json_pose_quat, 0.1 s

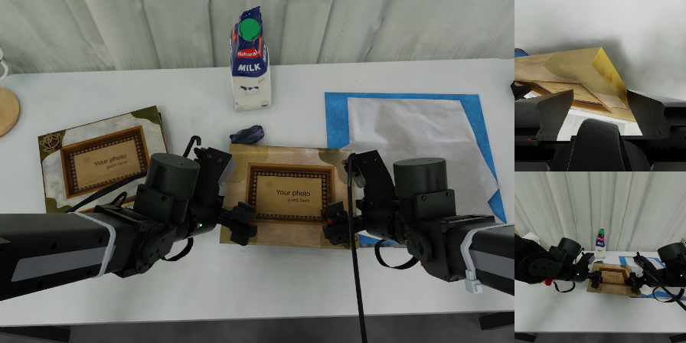R 400 -127 57, 44 45 -78, -38 88 29, 67. L 398 50 62, 44 -49 -75, 44 85 -29, 67. Camera 152 -5 702, 44 3 -90, 3 -100 -2
{"right": {"position": [0.400, -0.127, 0.057], "rotation": [0.268, -0.145, 0.932, 0.197], "gripper": 0.067}, "left": {"position": [0.398, 0.050, 0.062], "rotation": [0.281, 0.176, 0.919, -0.213], "gripper": 0.067}}

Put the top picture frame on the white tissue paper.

{"right": {"position": [0.402, -0.128, 0.070], "rotation": [0.264, -0.190, 0.907, 0.266], "gripper": 0.065}, "left": {"position": [0.395, -0.014, 0.077], "rotation": [0.280, 0.248, 0.880, -0.292], "gripper": 0.065}}
